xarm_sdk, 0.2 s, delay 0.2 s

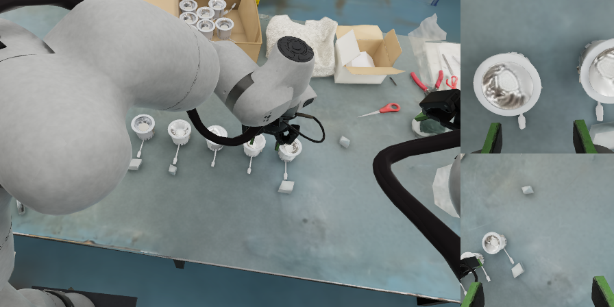R 344 -362 392, 47 -2 -88, -56 -78 -28, 86. L 475 -101 98, 4 1 -100, -13 -99 -1, 58. Camera 4 0 848, 49 -1 -87, 9 -99 7
right.set_servo_cartesian([344.4, -362.0, 392.4, -162.1, -22.4, -42.7])
right.set_gripper_position(850)
left.set_servo_cartesian([475.4, -101.4, 97.9, -179.4, -2.1, -7.6])
left.set_gripper_position(573)

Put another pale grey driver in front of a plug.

right.set_servo_cartesian([344.4, -362.2, 392.6, -162.1, -22.4, -42.7])
left.set_servo_cartesian([601.3, 89.1, 93.5, -179.0, -11.5, 10.3])
left.set_gripper_position(572)
